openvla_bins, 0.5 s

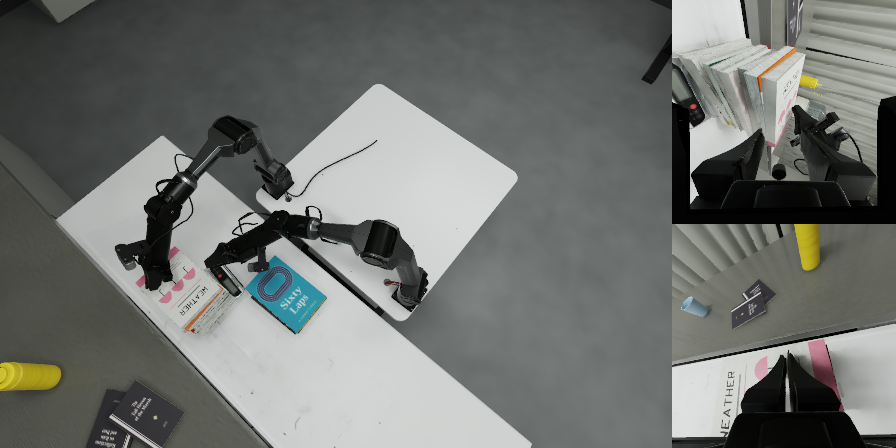R -479 159 965, -29 88 37, -67 -46 58, 0. L -320 100 979, -87 46 15, -21 -7 -98, 45. Camera 1181, 0 -39 -92

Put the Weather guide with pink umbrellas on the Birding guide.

129 123 119 129 128 127 0 128 128 128 128 128 128 115
